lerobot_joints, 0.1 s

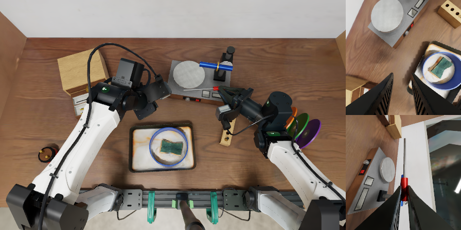R joints 2 75 31 29 -42 -92, 360 -129 212, 71 68 -20, 24 4 97, 14. L joints -19 85 72 -52 12 42, 324 113 187, 33 -31 -89, -86 -49 -15, 35. Camera 64 35 786, 34 0 -94, 0 -100 0
{"right_j1.pos": 1.8, "right_j2.pos": 74.8, "right_j3.pos": 30.7, "right_j4.pos": 28.8, "right_j5.pos": -41.7, "right_j6.pos": -92.2, "right_grip.pos": 14, "left_j1.pos": -18.6, "left_j2.pos": 85.0, "left_j3.pos": 71.9, "left_j4.pos": -52.2, "left_j5.pos": 11.6, "left_j6.pos": 42.4, "left_grip.pos": 37}

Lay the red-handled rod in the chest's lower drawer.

{"right_j1.pos": 15.8, "right_j2.pos": 83.1, "right_j3.pos": 31.9, "right_j4.pos": 36.9, "right_j5.pos": -29.1, "right_j6.pos": -85.8, "right_grip.pos": 0, "left_j1.pos": -4.8, "left_j2.pos": 89.3, "left_j3.pos": 84.9, "left_j4.pos": -64.1, "left_j5.pos": 21.9, "left_j6.pos": 73.7, "left_grip.pos": 38}
